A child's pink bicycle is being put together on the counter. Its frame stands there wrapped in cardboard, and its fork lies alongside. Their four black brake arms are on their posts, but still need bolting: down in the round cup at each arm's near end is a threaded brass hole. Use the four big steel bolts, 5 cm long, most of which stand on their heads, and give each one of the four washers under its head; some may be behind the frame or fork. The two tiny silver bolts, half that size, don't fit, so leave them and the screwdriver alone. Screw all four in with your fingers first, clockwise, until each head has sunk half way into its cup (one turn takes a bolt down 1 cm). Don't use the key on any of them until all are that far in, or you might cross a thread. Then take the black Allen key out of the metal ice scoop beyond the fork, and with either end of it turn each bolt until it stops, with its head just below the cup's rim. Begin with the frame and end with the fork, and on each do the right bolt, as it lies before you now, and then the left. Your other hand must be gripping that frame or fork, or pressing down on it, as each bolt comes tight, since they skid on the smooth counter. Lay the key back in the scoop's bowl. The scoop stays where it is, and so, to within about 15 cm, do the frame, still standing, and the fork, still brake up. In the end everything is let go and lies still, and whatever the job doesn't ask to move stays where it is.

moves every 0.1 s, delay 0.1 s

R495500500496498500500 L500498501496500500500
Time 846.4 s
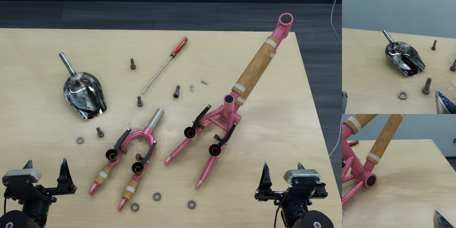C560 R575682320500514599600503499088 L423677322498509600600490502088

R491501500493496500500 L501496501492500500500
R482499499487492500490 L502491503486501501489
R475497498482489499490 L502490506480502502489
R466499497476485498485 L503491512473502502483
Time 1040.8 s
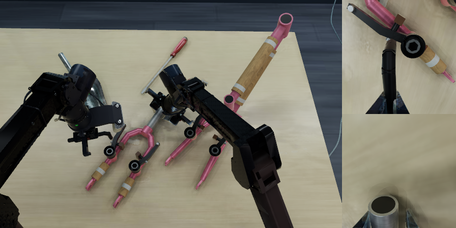C560 R492710374461590521577545454035 L448684345508599509531506405010

R505486498 L486508552506438488490
R502479499 L483508556505435485490
R497476501 L481508556505434483490
R494477503 L478507556504435480490
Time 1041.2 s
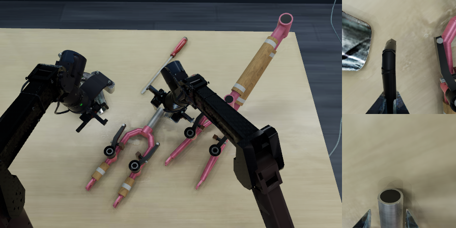C560 R493702375460589523576546455035 L445686365514596525586500450010

R492483502 L474505555504435478490
R495485495499497498500 L472504554504437475490
R498482490501496497500 L469505553504438474490
R507474481505492496500 L472515542503449477490
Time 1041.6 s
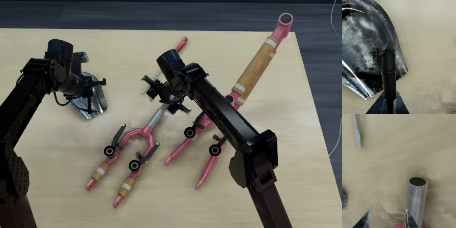C560 R490696375460589522577546457035 L438688386517589543595473517010

R514465472509489495500 L475526532502460482490
R527460466514487495509 L483533516501475490490
R535462464517487495509 L488536506500486496490
R544471463518488494509 L490530501499491499490
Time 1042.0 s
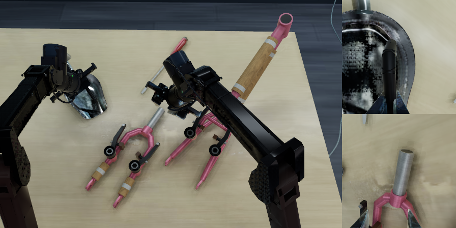C560 R500682361461588527585546474043 L433699393517585550580459543010

R550476465519489494505 L490525501500493500490
R553484465519491494506 L489519501499493501490
R554489466520493494500 L489516501499493501490
R555494467521495494506 L489511500499493501490
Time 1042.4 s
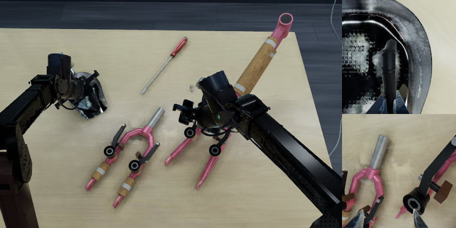C560 R520675345462583542590544494050 L434706393517584551580458543010

R555496467523496494505 L489507499499493501490
R556500468525498492507 L489504499499493501514
R556503468527500491505 L489504498498493501512
R556507471529503490500 L489504498498493501509
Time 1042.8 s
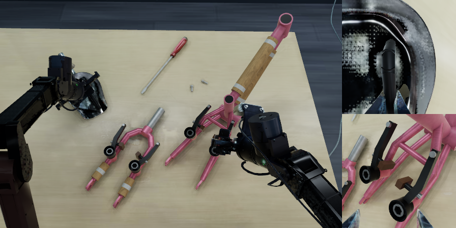C560 R542675331467570563592537508058 L434706394517584551580458542020

R554509474531505489500 L489504498498493501500
R551510480533508486500 L491504498498494501500
R548509484533510484500 L493503498499496501500
R542506490530512484500 L495494495
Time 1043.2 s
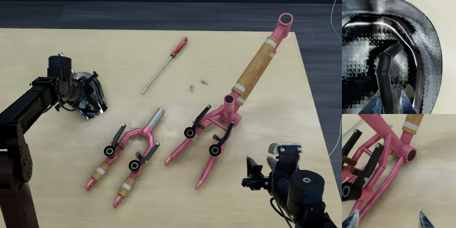C560 R563680321482542589597520510059 L432707393514585551578459547020

R537504494526512485500 L497486493
R527502498519509489500 L497474490
R518500500513507491500 L497470488
R507498501508503495500 L496470486
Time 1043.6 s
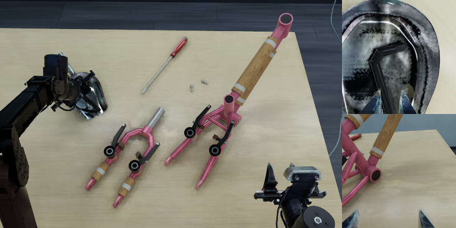C560 R574683319499518598600505500059 L431700390513585552578459548020

R503498501504501497500 L496472485501501500500
R502499501 L496467479504503502505
L497461475508504503505
L496453464513506506510
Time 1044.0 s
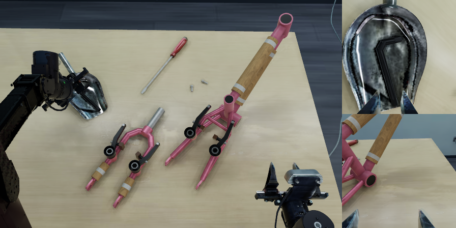C560 R575682320501515599600503499059 L429688382512583555579458545025

L494449457518507508508
L493451450521507510512
L493456448522507511509
L493466442523506513513
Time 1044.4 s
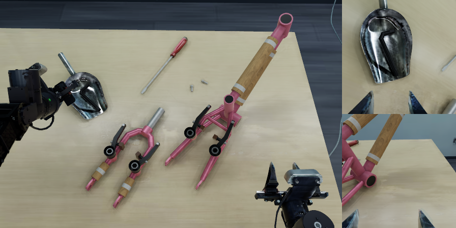C560 R575682320500515599600503499059 L428670362510569571586458528039

L492474440524506514509
L492487441525505514514
L493496443525504515510
L493509450525503516508
